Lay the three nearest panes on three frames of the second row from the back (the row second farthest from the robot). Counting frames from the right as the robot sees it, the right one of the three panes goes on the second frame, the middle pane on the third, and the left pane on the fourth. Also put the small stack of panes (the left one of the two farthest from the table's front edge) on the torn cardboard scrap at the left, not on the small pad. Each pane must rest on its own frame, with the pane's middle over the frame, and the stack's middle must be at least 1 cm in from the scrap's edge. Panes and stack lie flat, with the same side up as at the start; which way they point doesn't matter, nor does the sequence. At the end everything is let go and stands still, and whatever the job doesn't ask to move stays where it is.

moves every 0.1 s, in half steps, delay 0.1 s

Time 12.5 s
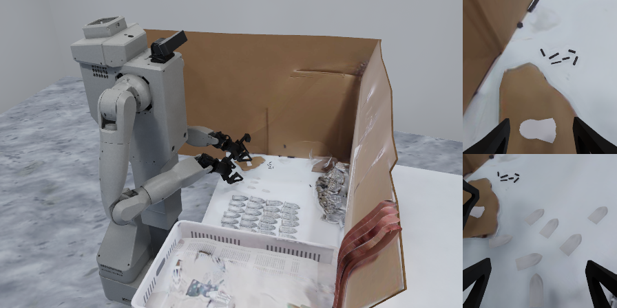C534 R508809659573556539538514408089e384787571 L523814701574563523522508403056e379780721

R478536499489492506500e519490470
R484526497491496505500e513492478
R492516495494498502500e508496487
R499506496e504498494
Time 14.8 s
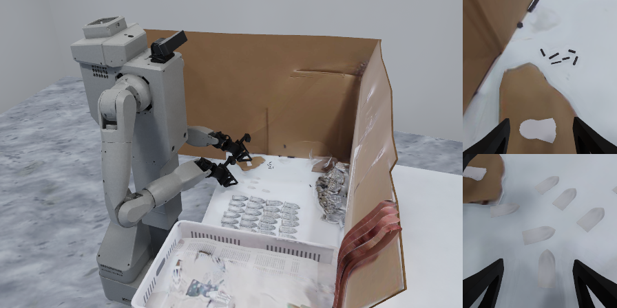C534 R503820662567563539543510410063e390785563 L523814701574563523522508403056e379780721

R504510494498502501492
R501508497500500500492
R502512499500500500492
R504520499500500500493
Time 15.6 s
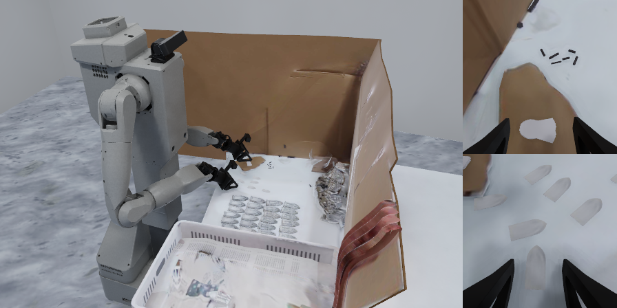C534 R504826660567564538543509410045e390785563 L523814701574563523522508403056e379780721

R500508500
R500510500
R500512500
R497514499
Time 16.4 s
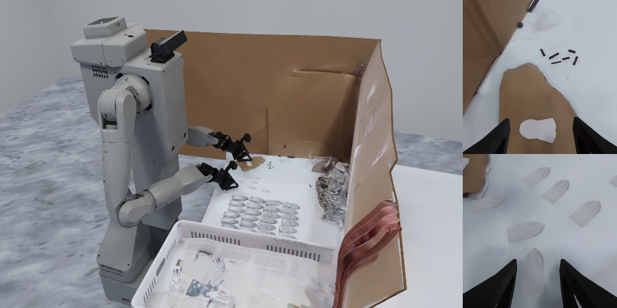C534 R505826660568562538543508410039e390785563 L523814701574563523522508403056e379780721

R494512500499500504492
R495512498499500504492
R495512498499500503492
R496512495497500503492
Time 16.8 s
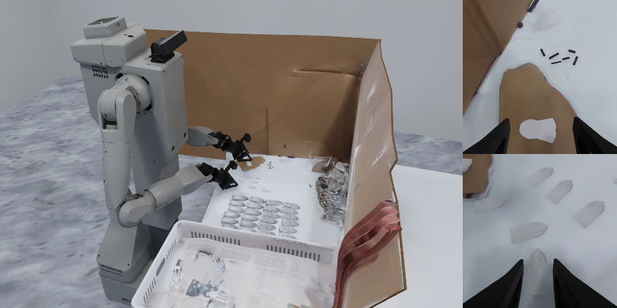C534 R505826661568562540543510410026e390785563 L523814701574563523522508403056e379780721

R498512494497502503492
R498512494497502503492
R498510494498502501492
R498510494498502501495
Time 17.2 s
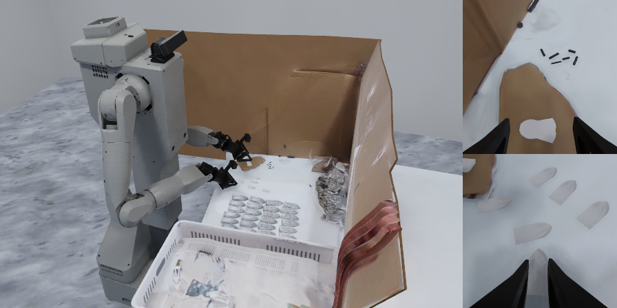C534 R504826661567562540544510411018e390785564 L523814701574563523522508403056e379780721

R500510494498502501495
R499492492497500503506
R499474492
R496456495
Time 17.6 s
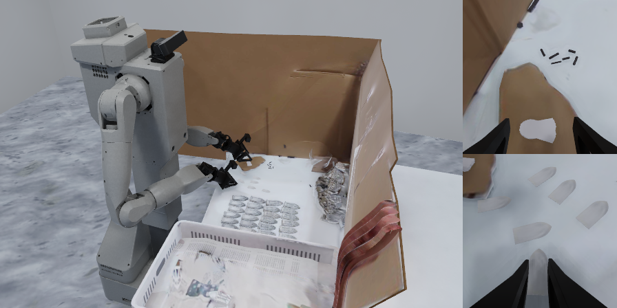C534 R504826661567564539543510410018e390785564 L523814701574563523522508403056e379780721

R499440498
R501458502
R501484502
hold
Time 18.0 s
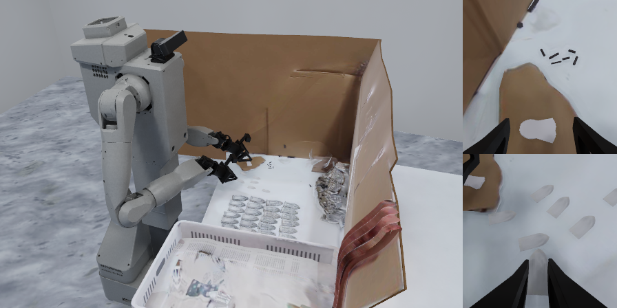C534 R504817661567563539543509410018e391785563 L523814701574563523522508403056e379780721

hold
hold
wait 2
R504498482500504500500
R511496464500508500500
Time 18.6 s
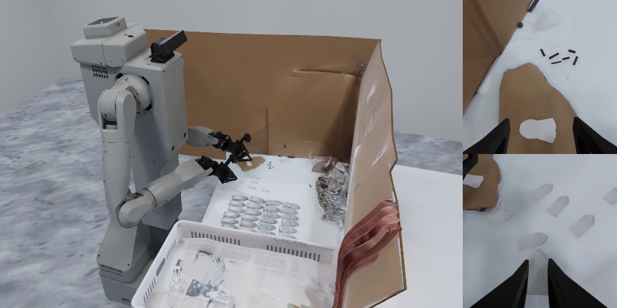C534 R504817660566564539543510410018e390785563 L523814701574563523522508403056e379780721

R519498440499514498500
R519498429500516500500
R508500450501510502500
R508500452500510500500e493488475
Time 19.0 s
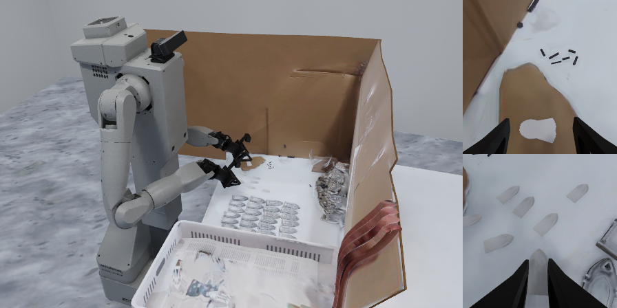C534 R509817648570564532535509407018e389783560 L523814701574563523522508403056e379780721

R514498444502512499500e494486472
R516496439500512500500
R524492425497514499500
R521494429499514498500
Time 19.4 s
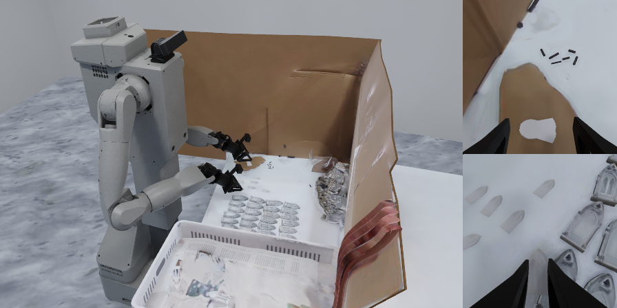C534 R512817637572564526527509404018e387781556 L523814701574563523522508403056e379780721

R516496439502514499500
R514500438500514500500
R515502435501514502500
R516500437500514500500
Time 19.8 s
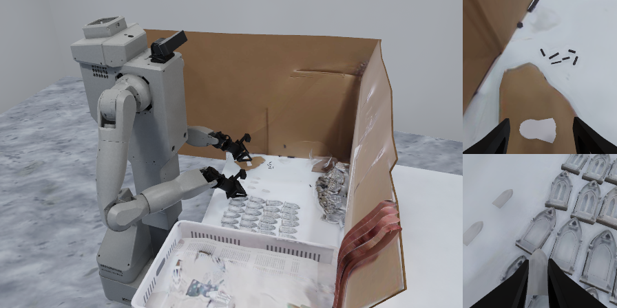C534 R516815624575563519517510402018e386780553 L523814701574563523522508403056e379780721

R518502432498514501500
R516504433500514500500
R516504437500514500500
R516504433500516500500
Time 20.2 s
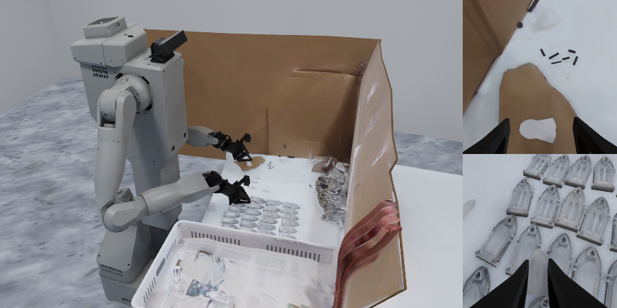C534 R521814611577563512507509401018e385778550 L523814701574563523522508403056e379780721

R516504433501516502500
R516504437501514502500
R517504436500514500500
R518504432500514500500
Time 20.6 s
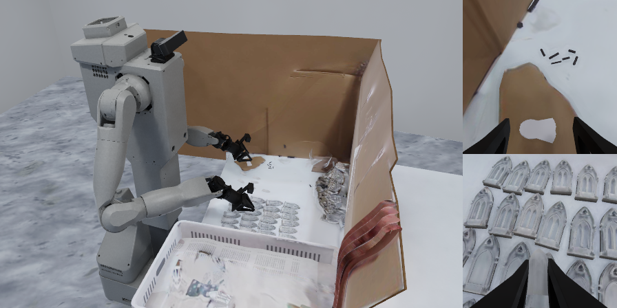C534 R524814599577564505498510401018e385778549 L523814701574563523522508403056e379780721

R516504439498514501500
R517504436498514501500
R519504436500514500500
R514504450500510500500
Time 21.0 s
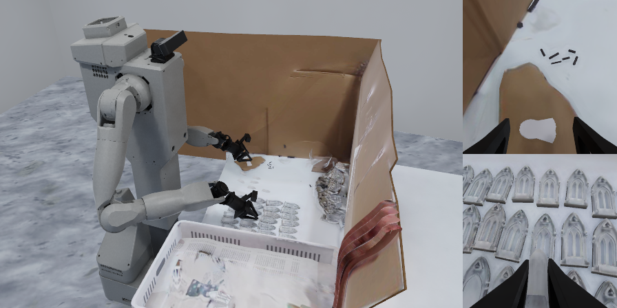C534 R528815585577564496487509401018e385777548 L523814701574563523522508403056e379780721

R518502449500512500500
R520502442500514500500
R521508439500514500500
R520510442499512498500
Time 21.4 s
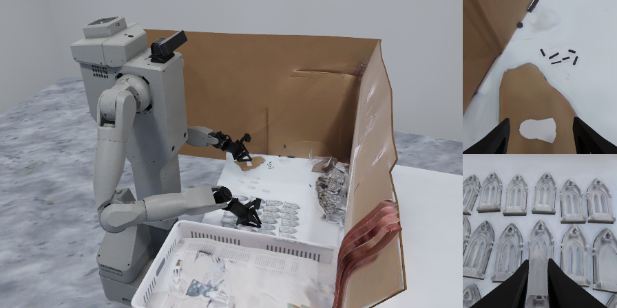C534 R531816573576565489478509403018e386777547 L523814701574563523522508403056e379780721

R517516458501510497500
R512520468502508499500
R507524485
R504524494
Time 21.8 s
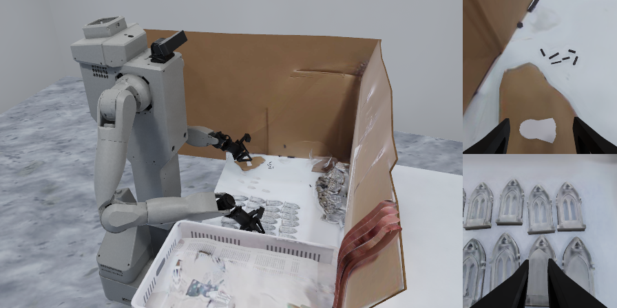C534 R534820564575564483471509405018e388777547 L523814701574563523522508403056e379780721

R504518499
R504514501
R503506503499500498520
R503500503499500498520
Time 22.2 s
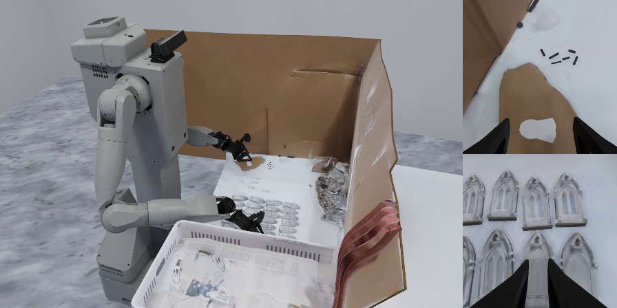C534 R534824563575565483471509405018e388777548 L523814701574563523522508403056e379780721

R503498503500500500513
hold
hold
hold
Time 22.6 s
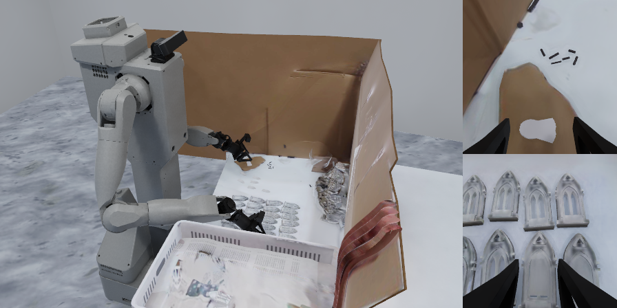C534 R534824564575564483471509405036e388777548 L523814701574563523522508403056e379780721

hold
R498482501
R493466498
R478450497501498496500
R465442491498498494500
R437450484496500495500
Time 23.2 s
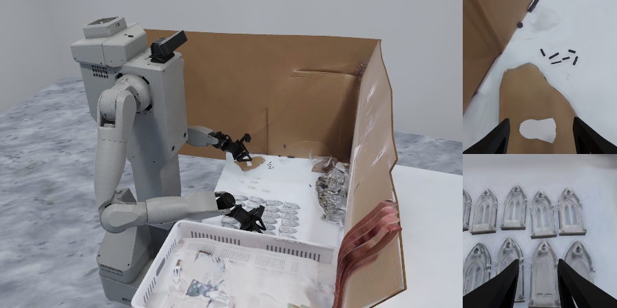C534 R533815564576563484472510405036e386776546 L523814701574563523522508403056e379780721

R425452487498500494500
R420460490498498494500
R423470487498498494500
R439482490
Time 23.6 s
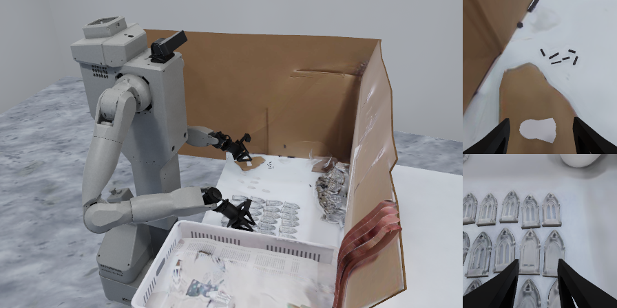C534 R521805561579558483472510405036e374770540 L523814701574563523522508403056e379780721

R437484491497498497500
R431480491498498494500
R438482493
R440494492497498499500
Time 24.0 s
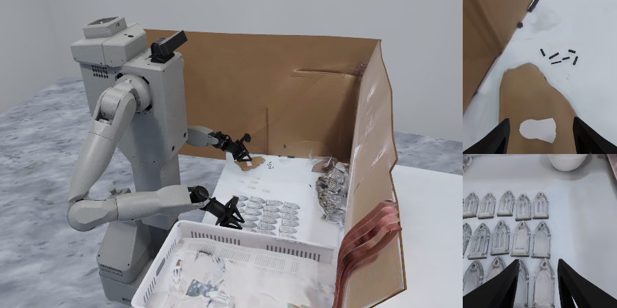C534 R509800558582555482472510404036e362762535 L523814701574563523522508403056e379780721

R446494492499498496500
R450492497498498494500
R454500497e460468489
R474502499
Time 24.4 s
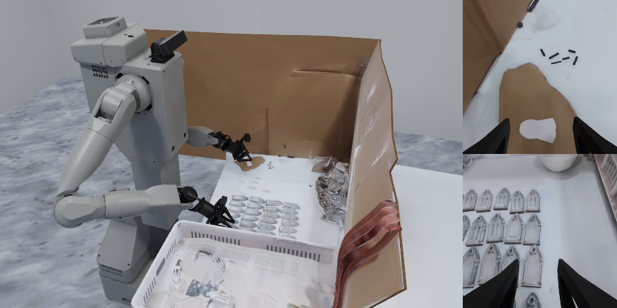C534 R500798556583552481473509404036e354755530 L523814701574563523522508403056e379780721

R481500500499498498500
R482498502
R477500502
R478502499
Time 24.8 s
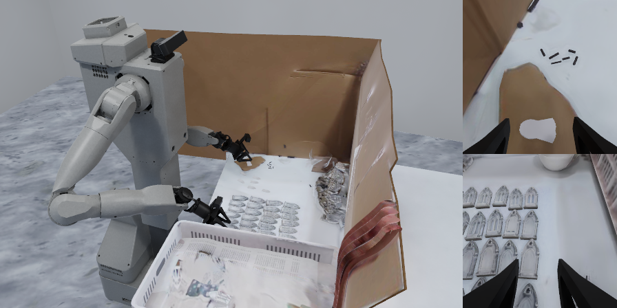C534 R496798555584551481473509404036e350752530 L523814701574563523522508403056e379780721

R481500500501498497500
R482498502
R478502499
R487502500
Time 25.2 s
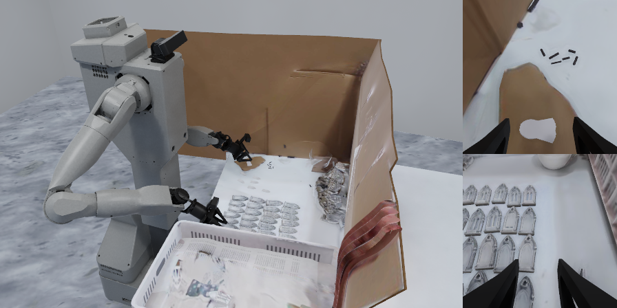C534 R493798555585550482474510404036e347748528 L523814701574563523522508403056e379780721

R494500502
R497500503
R498500505
R499500504
R499498504
hold
R499498503
R497500503
R499500504
R499498504
R499498503
hold
R499500503
R499500504
R499500504
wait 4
L501500497500502500500e500500500
L504496492499506498500e498500501
L510494486500512494500e498498501
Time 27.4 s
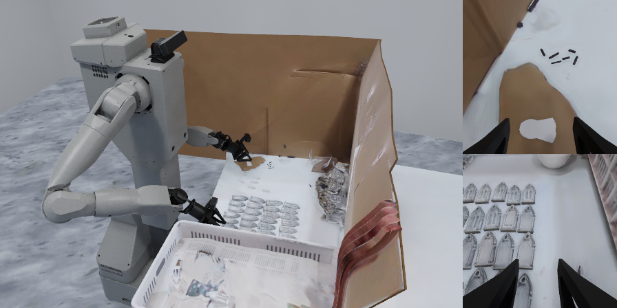C534 R492798555585550482474509404036e346747528 L523814701574563522522508403056e379780721

L514490480499516492500e496498499
L514488474499520490500e495498498
L514488467499526490500e494498496
L512488462499530490500e492496495
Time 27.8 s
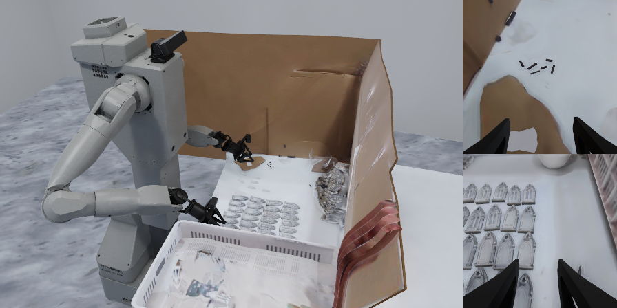C534 R492798555585550482474509404036e346747528 L526812695580559510508506401056e378780720

L508490457501532491500e492496495
L502492453502536493500e492496495
L495494451502538495500e492496495
L488500453503538497500e490496495
